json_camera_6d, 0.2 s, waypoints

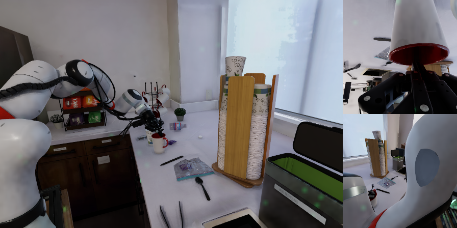R -66 118 1021, 57 75 -34, 71 -25 66, 6. Camera 512, -4 -96 -27
{"arm": {"position": [-0.066, 0.118, 1.021], "rotation": [-0.407, 0.618, 0.673, 0.712, -0.247, 0.658], "gripper": 0.006}}

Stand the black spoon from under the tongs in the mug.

{"arm": {"position": [-0.073, 0.130, 1.029], "rotation": [-0.460, 0.581, 0.672, 0.702, -0.225, 0.675], "gripper": 0.000}}
